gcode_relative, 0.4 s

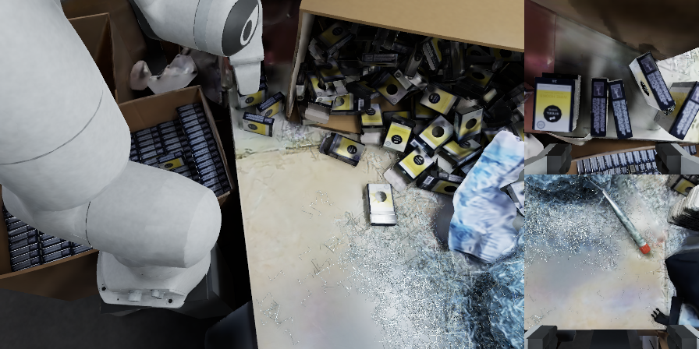R 322 -186 292, -4 -1 -100, 1 -100 1, 78. L 182 550 116, -1 0 -100, 6 -100 0, 62. Camera 153 12 749, 6 41 -91, 99 -14 0

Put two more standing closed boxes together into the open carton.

T2 G91 G1 X0.3 Y0.6 Z-31.9
